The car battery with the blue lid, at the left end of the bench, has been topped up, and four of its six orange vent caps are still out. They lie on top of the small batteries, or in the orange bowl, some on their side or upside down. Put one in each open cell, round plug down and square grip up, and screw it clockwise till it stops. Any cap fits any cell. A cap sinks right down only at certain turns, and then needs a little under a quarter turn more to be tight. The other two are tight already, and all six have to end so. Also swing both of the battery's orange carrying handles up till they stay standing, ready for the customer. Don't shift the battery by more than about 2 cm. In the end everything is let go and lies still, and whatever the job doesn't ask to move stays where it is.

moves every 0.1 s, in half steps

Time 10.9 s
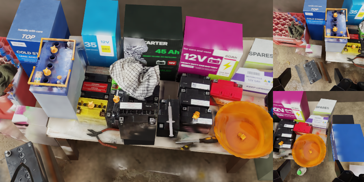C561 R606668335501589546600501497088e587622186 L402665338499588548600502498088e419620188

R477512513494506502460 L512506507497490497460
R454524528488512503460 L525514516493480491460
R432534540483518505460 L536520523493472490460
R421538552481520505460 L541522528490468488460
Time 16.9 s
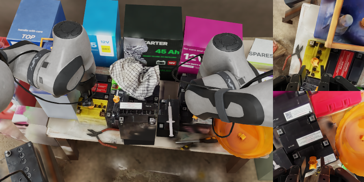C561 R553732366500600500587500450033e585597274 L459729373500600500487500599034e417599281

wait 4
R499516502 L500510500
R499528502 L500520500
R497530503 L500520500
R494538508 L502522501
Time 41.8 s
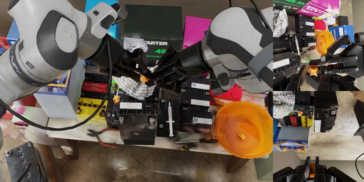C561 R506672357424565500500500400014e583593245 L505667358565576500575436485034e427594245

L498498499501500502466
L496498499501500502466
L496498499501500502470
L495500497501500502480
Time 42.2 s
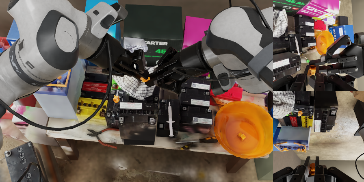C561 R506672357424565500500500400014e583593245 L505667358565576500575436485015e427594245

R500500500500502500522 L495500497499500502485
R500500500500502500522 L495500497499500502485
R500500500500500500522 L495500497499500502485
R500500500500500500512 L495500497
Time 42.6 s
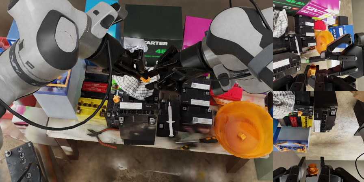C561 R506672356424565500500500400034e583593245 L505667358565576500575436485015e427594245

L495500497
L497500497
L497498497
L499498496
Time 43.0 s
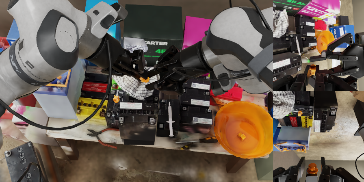C561 R506672356424565500500500400035e583593244 L504667358564577500576437484015e427594245

hold
hold
hold
hold
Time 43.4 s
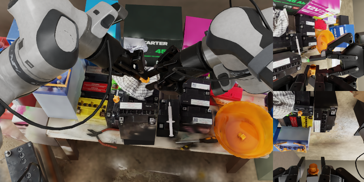C561 R506672356424565500500500400035e583593244 L504667358564577500576437485015e427594245

hold
hold
R527488501503498497500 L474482505498496501490
R552476500507494496500 L450466508497492503490
R568488499514482492500 L429474522492482509490
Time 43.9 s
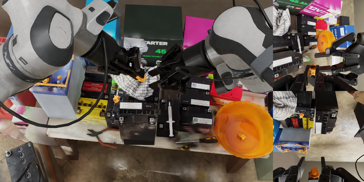C561 R510671357425566501501502400035e583593244 L500665359563577500577437488015e427594244

R575504493522472490500 L421490531487472512490
R571526492527464486500 L423512537482466516490
R566542491531460485500 L428526539478462519490
R564552490533456484500 L429532543476462519490
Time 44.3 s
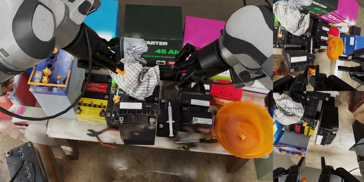C561 R521675357431573500515514402035e584593243 L487666363555583504583445508015e427594244

R564554490533456484500 L433532548476460517490
R565556494533456484500 L436534552476460517490
R564556498535456484500 L438536553474460518490
R565556500535456484500 L441536554474462518490
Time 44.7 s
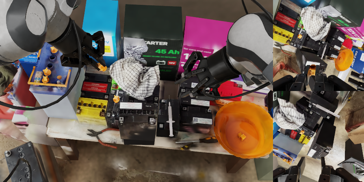C561 R530683356438579499537527411035e584593243 L474670369545589505584456533015e426593249

R565558500534456482500 L441534554475462515490
R565558500532454482500 L441534556477460515490
R565558500530452483500 L441534556477460515490
R565558502529450484500 L443534554480460516490
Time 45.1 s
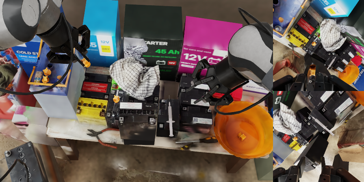C561 R540691355447585499557535426035e585593243 L462675376534594503578470555015e424593256

R566560504527450484500 L445534555484458515490
R566560504524448483500 L445534555488458516490
R564562505524448483500 L446534557490458515490
R564562505522448483500 L444534560492456517490
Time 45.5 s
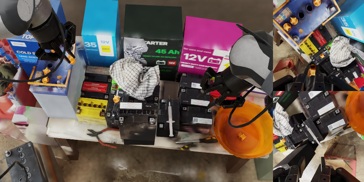C561 R549699355456590498576536446035e585593245 L450680382523597502565483574015e421594263

R564562505522448483500 L445534563494456516490
R566562504522448483500 L446536567496456516490
R566562504522448483500 L447538569498456515490
R566562504520446484500 L448538571498456515490
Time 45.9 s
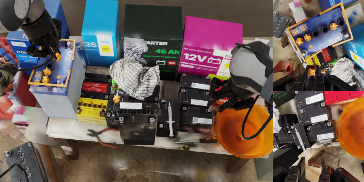C561 R559707355465594499589533469035e586593248 L438684388512599501546494589015e418595270

R565562502520446482500 L448540571498456515490
R565562502516444483500 L452544566498460513490
R565562502513444482500 L459550562499464511490
R566562504512444482500 L472562548498472509490
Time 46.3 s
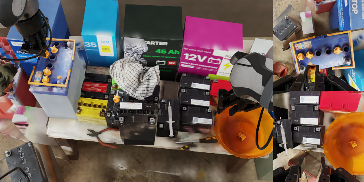C561 R568715355475597499597525494035e587593251 L427690394502600500525500597015e414598277

R566564504510442483500 L486572537500480506490
R566564504510442483500 L503586524502490501490
R566564504508442483500 L515596515
R564564505508442483500 L519576509
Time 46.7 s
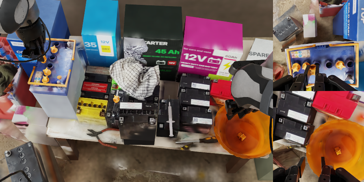C561 R578723354485599498597516521035e588593256 L423701396499600498517503599015e412600282

R564566505508442483500 L521550507
R560572506508446483500 L519524509506504500490
R555578505506448484500 L520510511506504500490
R545586504504454486500 L517508510506502500490
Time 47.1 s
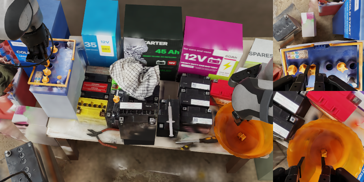C561 R586733354494600499590506543035e589594262 L425704396500600499518501598015e412600283

R534586503504462491500 L512506505
R524578504502468493500 L502506501
R518570505501476496500
R512560507499480496500 L496500499
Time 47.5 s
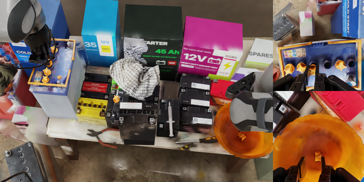C561 R589743354498600500584502554035e590595270 L426706397500600500518500598015e412600283

R510550507499484496500
R510544505499486498500
R509536508499488498500
R509532508499488498500
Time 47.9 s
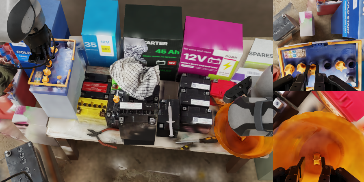C561 R589748354499600500582501557035e591597274 L426706397500600500518500598015e412600283

R509530508501488498500
R509530508501488498500
R509532508499488498500
R508526506499490498500
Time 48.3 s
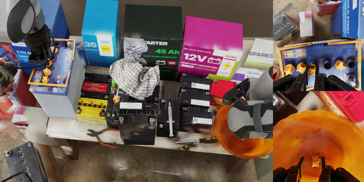C561 R590751354500600500581500559035e592598277 L426705397500600500518500598015e412600283

R508520506499492498500
R506514507500492500500
R507512509500494500500
R507510509500494500500
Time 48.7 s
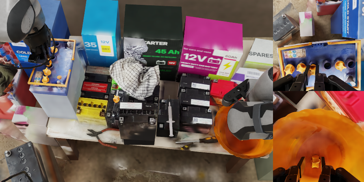C561 R590752354500600500581500559035e592598278 L426705397500600501518500598015e412600283

R506510507500494500500
R504510507500494500500
R502508506
R497506505
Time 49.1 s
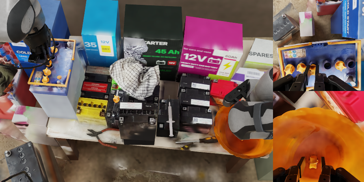C561 R591753355500600500580500560035e592599279 L426705397500600501518500598015e412600283

R497502503
hold
hold
hold
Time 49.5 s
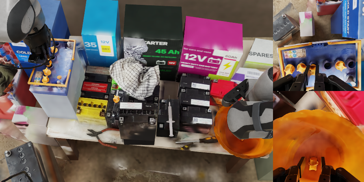C561 R591753355500600500579500561035e592599280 L426705397499600500518500598014e412600283

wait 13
L501504502
L501508504
L501514504
L501518504
L502516506
L502520508
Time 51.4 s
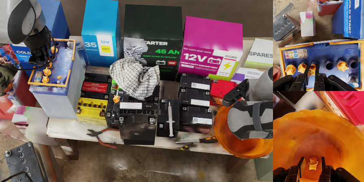C561 R591753355500600500579500561035e592599280 L426706396499600500518501598014e412600283

L503522510
L501522512
L501526512
L501532512
L501532512
L501538512
L501544512
L501544512
L500500500500500500490
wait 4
L501498504
L503494510
L503494510
L503494510
L503494510
L503496510
L502496508
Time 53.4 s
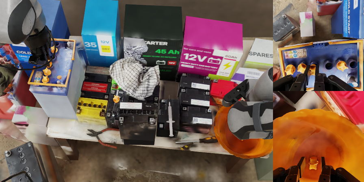C561 R591753355500600500579500561035e592599280 L426706396499600500518500598014e412600283

L502500506
L499502504
L499504504
L499506504
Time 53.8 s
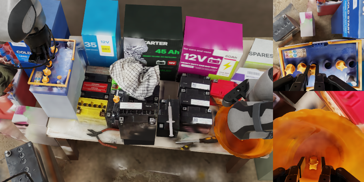C561 R591753355500600500579500561035e592599280 L426705397499600500518500598014e412600284

L501504502
hold
hold
hold
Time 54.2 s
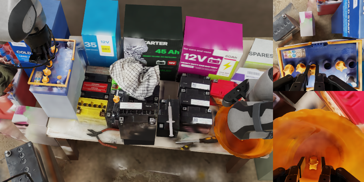C561 R591753355500600500579500561035e592599280 L426706397499600499518501598014e412601284

hold
L498500501
L499502502
L501508502
L501514502
L501512502
L501516504
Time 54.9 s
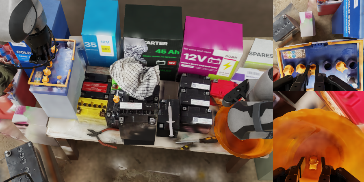C561 R591753355500600500579500561035e592599280 L426707397499600499519501598014e412601285

L501518504
L501516504
L502518506
L500520506
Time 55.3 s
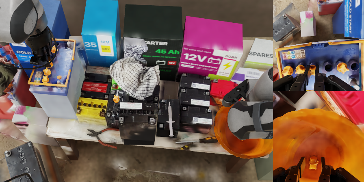C561 R591753355500600500579500561035e592599280 L426708397499600498519502598014e412601286

L500518506
L502524506
L502530506
L502530506
L502536506
L502542506
L502542506
L500500500500500500490
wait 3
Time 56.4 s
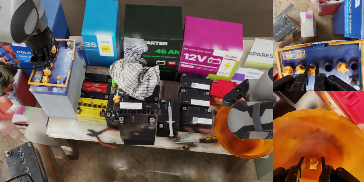C561 R591753355500600500579500561035e592599280 L426708397498600498519502598014e412601286

L500506500500512500490
L500516500500524500490
L501518502500554500490
L501520502499578498490
L501520502499596498490
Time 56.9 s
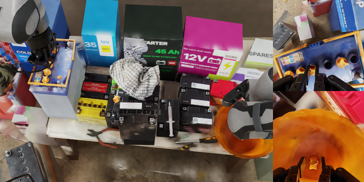C561 R591753355500600500579500561035e592599280 L426709397497600498543503590014e412602286

L502520501499604498490
L502522501501606498490
L502522501501608498490
L502522499501608496490
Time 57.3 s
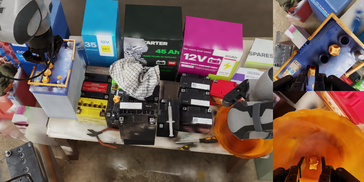C561 R591753355500600500579500561035e592599280 L426709397496600498582504557014e412602286

L502522499503608495490
L502524499503608495490
L502526499503608495490
L503526497503608497490
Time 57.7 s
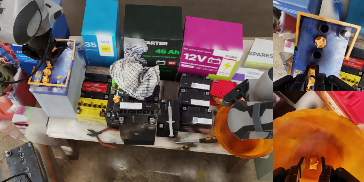C561 R591753355500600500579500561035e592599280 L427709397496600499600504508014e411602286

L503528497505610495490
L503526497505610495490
L503526497505610495490
L503524495505610495490
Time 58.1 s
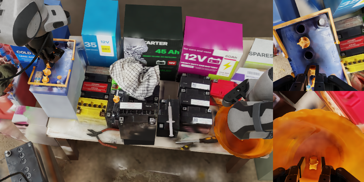C561 R591753355500600500579500561035e592599280 L427709397497600500590503457015e411601286

L500500500500500500490
L500500500500500500484
L500500500500490500484
L500500500500492500484
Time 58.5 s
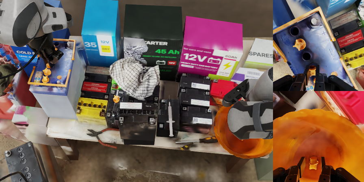C561 R591753355500600500579500561035e592599280 L427709397497600500586502450016e410601286

hold
hold
hold
hold
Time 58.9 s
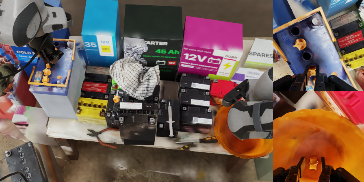C561 R591753355500600500579500561035e592599280 L427709398497600500587503451016e410601286

R500516500 L500500500500504500514
R500530500500498500500 L500500500500508500505
R498546501 L500500500500508500505
R499558502500496500500 L500500500500508500500
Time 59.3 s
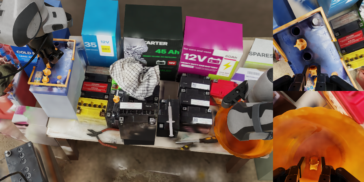C561 R591755354500600499578500562035e592599281 L427709398497600500587503451021e410601286

R499550504 L505472496499506498500
R500538508 L511442495
R503526512 L511438495
R504516513 L536442481499498498513
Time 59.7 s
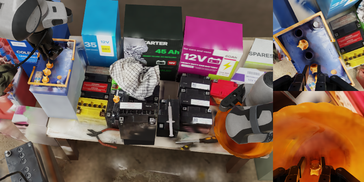C561 R590759354500600498578501563035e593601285 L428704399496600501586504450023e411601285

R503512512 L562454470499494496513
R505512509 L567468464498492494509
R504512507 L580478460499488496500
R501510504 L585486457499484496500
